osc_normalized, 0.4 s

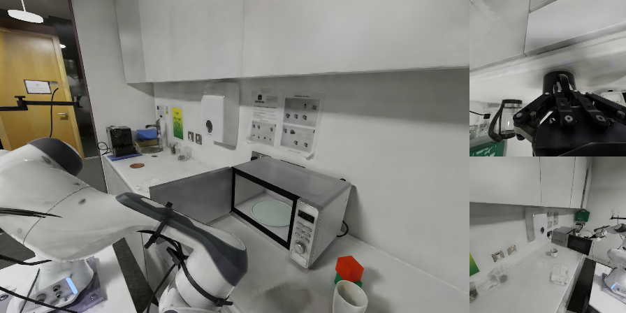R 373 -711 51, 70 -24 -68, 33 94 1, 13. Camera 97 -789 571, 64 71 -31, 75 -66 3

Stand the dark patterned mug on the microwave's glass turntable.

[0.005, 0.024, 0.078, 0.000, 0.000, 0.000, 1.00]
